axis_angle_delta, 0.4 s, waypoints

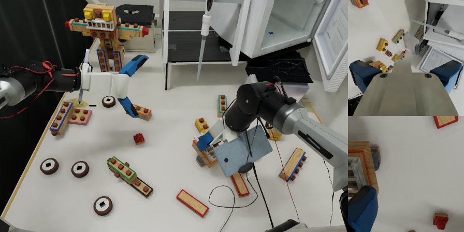R 275 -157 106, 22 14 -97, -50 87 1, 29. L 405 34 217, 39 -82 -43, 56 -16 81, 47. Camera -136 -16 705, 66 -5 -75, -3 -100 5

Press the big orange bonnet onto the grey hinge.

right position: 0.0 0.0 -0.4; rotation: 0.05 0.25 -0.97 0.2; gripper: 0.0
left position: 0.0 0.0 0.0; rotation: -0.30 -0.80 0.52 0.1; gripper: 4.8
